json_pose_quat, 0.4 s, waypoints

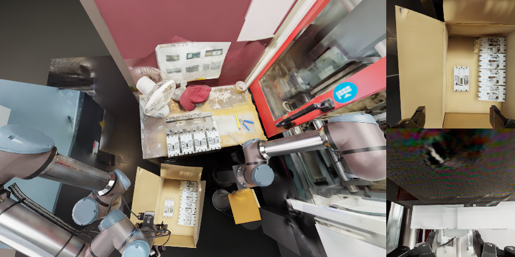R 170 -1225 319, 33 -93 -14, 0 -14 99, 54. L -131 170 122, 0 0 -100, -25 -97 0, 88. Camera 76 -3 974, 31 -14 -94, -17 -98 8
{"right": {"position": [0.170, -1.225, 0.319], "rotation": [0.645, 0.746, 0.110, 0.126], "gripper": 0.054}, "left": {"position": [-0.131, 0.170, 0.122], "rotation": [0.001, 0.992, -0.126, 0.001], "gripper": 0.088}}

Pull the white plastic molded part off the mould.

{"right": {"position": [0.173, -1.229, 0.322], "rotation": [0.637, 0.752, 0.112, 0.129]}}
